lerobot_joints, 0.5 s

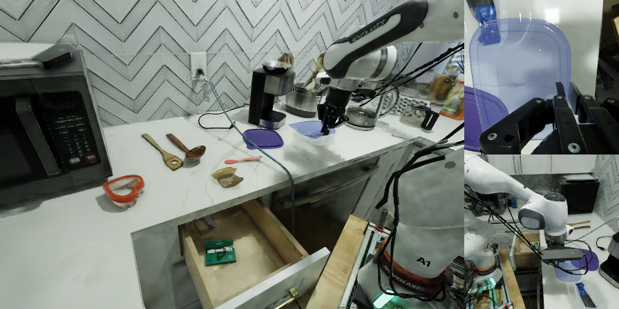R joints -44 -22 3 -144 6 127 -109, 333 -281 112, 6 -2 -100, -89 44 -7, 12. Camera 137 527 468, 52 -67 -54, -77 -64 5
{"j1.pos": -44.5, "j2.pos": -21.9, "j3.pos": 3.0, "j4.pos": -144.2, "j5.pos": 5.6, "j6.pos": 126.9, "j7.pos": -109.4, "grip.pos": 14}

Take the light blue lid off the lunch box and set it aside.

{"j1.pos": -42.0, "j2.pos": -30.7, "j3.pos": 7.2, "j4.pos": -157.2, "j5.pos": 7.8, "j6.pos": 132.1, "j7.pos": -103.8, "grip.pos": 0}
